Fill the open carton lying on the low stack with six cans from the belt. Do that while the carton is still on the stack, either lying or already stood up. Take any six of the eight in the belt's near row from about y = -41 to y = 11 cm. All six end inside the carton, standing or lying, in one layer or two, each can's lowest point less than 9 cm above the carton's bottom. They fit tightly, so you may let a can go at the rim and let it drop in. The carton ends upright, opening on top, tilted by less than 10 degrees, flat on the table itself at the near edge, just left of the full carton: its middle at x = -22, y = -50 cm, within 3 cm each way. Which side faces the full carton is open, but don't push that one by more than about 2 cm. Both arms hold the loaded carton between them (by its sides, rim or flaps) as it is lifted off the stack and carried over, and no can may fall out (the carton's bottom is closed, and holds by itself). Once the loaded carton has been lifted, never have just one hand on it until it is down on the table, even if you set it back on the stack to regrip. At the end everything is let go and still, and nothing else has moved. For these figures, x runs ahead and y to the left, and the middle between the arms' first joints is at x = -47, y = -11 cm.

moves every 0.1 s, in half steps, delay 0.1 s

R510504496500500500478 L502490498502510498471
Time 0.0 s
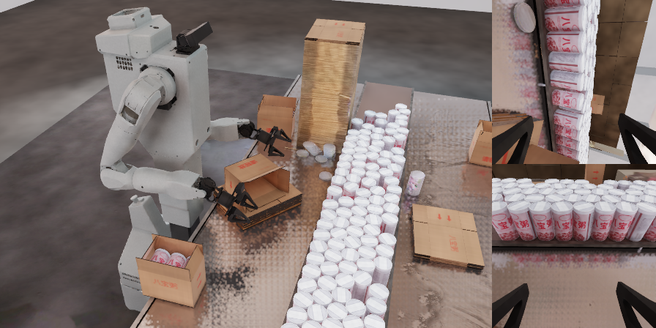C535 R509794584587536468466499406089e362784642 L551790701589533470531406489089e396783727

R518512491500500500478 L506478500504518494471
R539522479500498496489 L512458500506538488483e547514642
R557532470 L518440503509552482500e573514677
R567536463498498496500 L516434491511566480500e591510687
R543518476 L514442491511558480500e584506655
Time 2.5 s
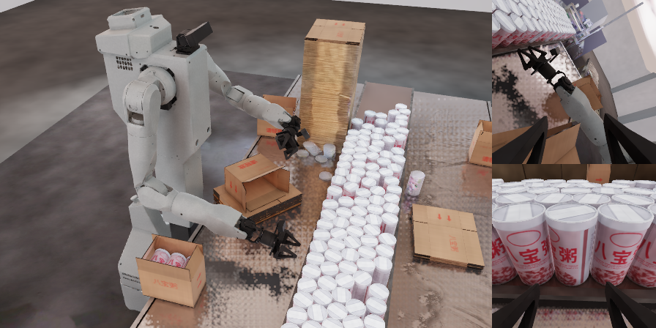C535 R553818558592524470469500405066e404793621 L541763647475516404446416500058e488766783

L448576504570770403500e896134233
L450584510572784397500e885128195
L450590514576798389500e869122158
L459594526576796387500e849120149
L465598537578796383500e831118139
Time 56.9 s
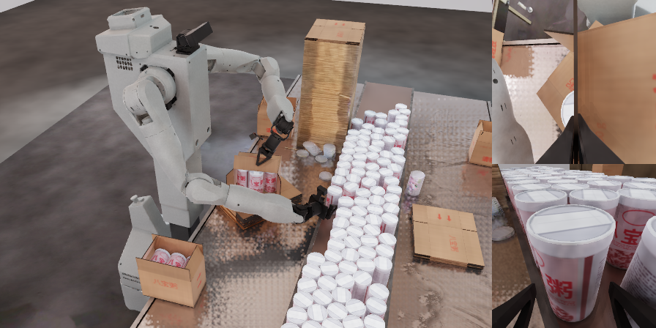C535 R598822638574523563565501424074e453778611 L513785660444578472516543589003e525725781

R525502519
R517498513
R508496508500500500474
R506496506498500500474
R506496504500500500486
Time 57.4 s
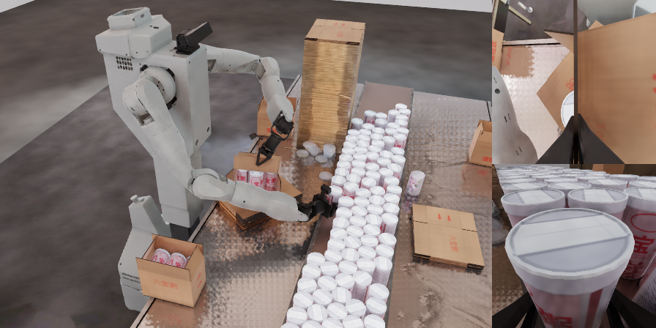C535 R602823641574524563565501424063e459775614 L513785660444578472516543589003e525725781

R504498504500500500487
R504488504500500500487
R502478502
R496460498
R494436494
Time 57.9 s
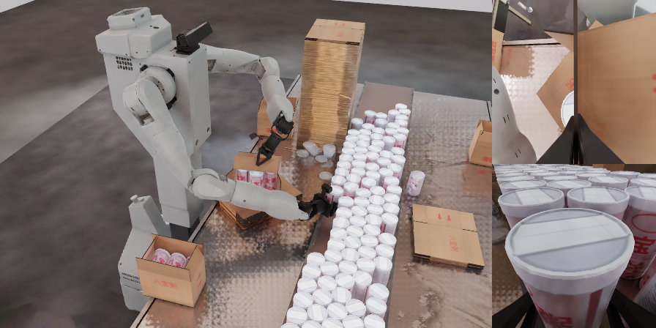C535 R602822641574527562564501423063e457776613 L513785660444578472516543589003e525725781

R473420481502496494490
R457416466504498494490
R426426451504492494490
R398448444502486496490
R372470447502478498490
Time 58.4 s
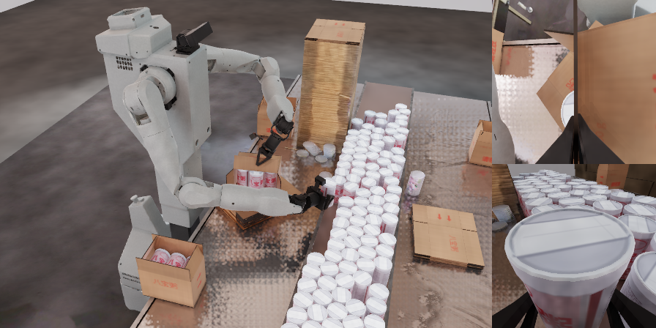C535 R590808636570526566569501427063e444781605 L513785660444578472516543589003e525725781

R362480451502474496490
R356484457502470498490
R356482459502470498490
R363472465502470494490
R365472471502470494490
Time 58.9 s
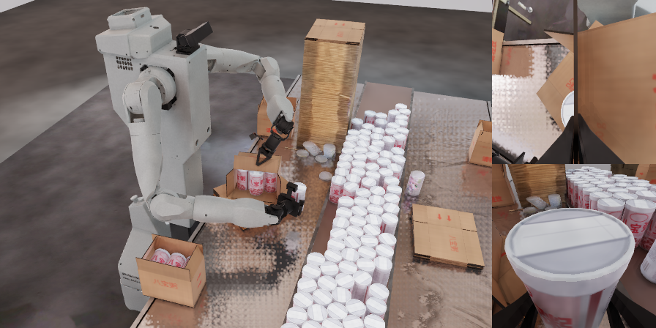C535 R554807626551527582585502447063e419783587 L513785660444578472516543589003e525725781

R362480499502470496490
R359486521504470498490
R363486541504468498490
R370488547504470498490
R407486536504480496490
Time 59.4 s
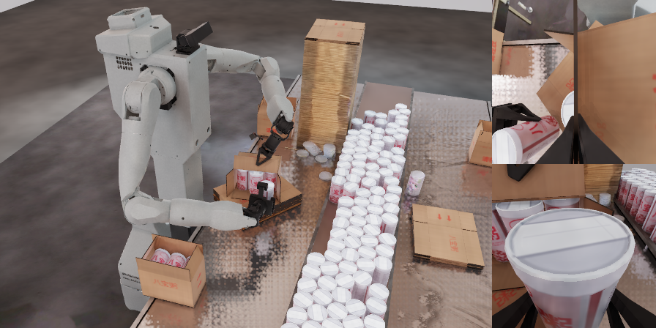C535 R520805629527527593596502472063e398779577 L513785660444578472516543589003e525725781

R439484522504486496490
R474486511504494498490
R496482504
R504480504506500496490
R504480504506500496490
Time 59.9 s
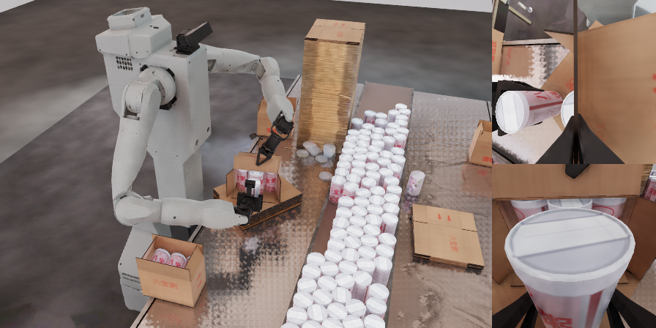C535 R508806632519527595598502480063e390777575 L513785660444578472516543589003e525725781

R504482504
R504488502
R502492502
R502494502
R502496500
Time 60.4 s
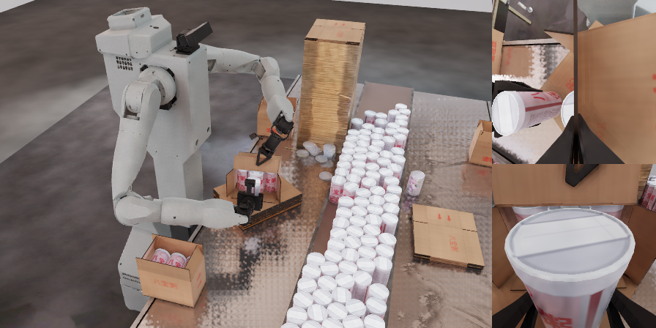C535 R508804633519525595598501480063e391777575 L513785660444578472516543589003e525725781

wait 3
R502506508
R503510516
R503524536
R504534550
R506532560
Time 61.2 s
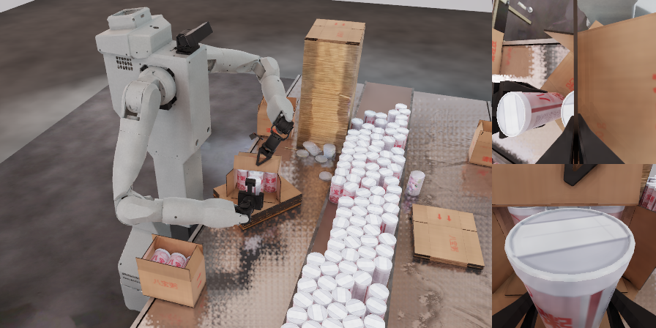C535 R510807638520524595598500479063e392779578 L513785660444578472516543589003e525725781

R506524564
R508516562
R512508556
R512504556
R510500558
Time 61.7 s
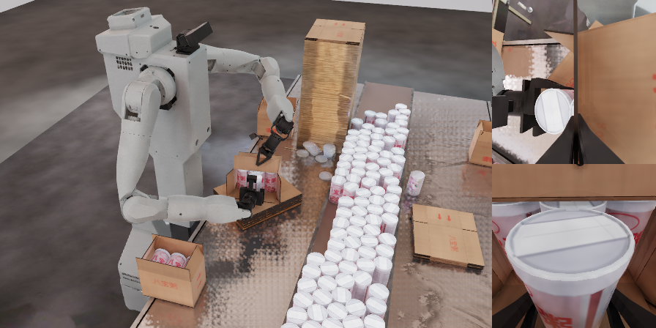C535 R512811651520524595598500479063e394783585 L513785660444578472516543589003e525725781

R506500558
R504500558
R504500554
R506500550
R503500538
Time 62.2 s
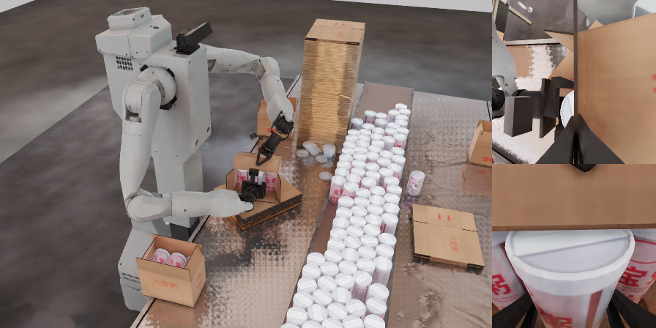C535 R513811662520524595598501479063e396785590 L513785660444578472516543589003e525725781

R501500526
R501500514498500500514
R498500512498500500507
R496498502
R500498488
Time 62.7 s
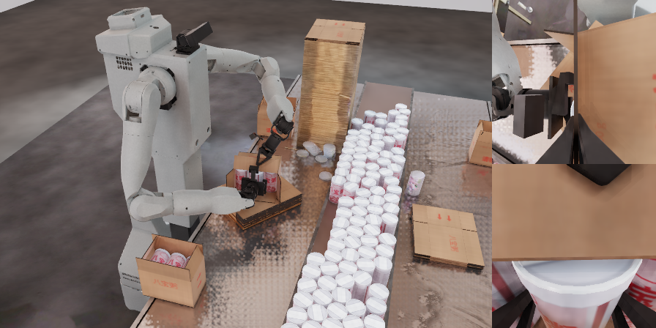C535 R513810667519524595598501480069e397785591 L513785660444578472516543589003e525725781

R490494458
R483492429
R478498401496504506500 L500498502
R472504395494504512500 L500496502
R469516427499514530480 L500488502502500500498
